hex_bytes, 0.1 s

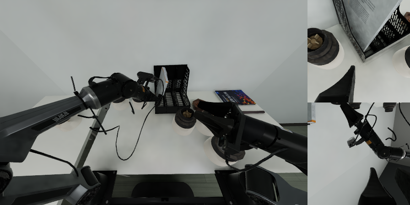R 121 191 144, -84 0 55, -55 -3 -84, 35. L -23 320 334, 33 77 54, 87 -4 -49, 99. Camera 539, -2 73 68, 100 3 0

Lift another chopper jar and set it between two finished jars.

8007F98028087FD82DA4981568381B88F80177600E
